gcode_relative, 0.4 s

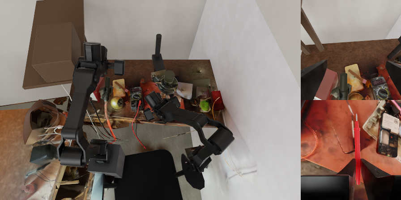R 283 -42 51, 57 -2 -82, 40 -87 29, 5. L 358 227 299, 78 -1 -63, -1 -100 0, 86. Camera -158 6 949, 47 2 -88, 8 -100 2

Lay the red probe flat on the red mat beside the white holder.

T1 G91 G1 X2.6 Y0.7 Z-3.3 A-0.1 B-0.1 C0.4 S0.0
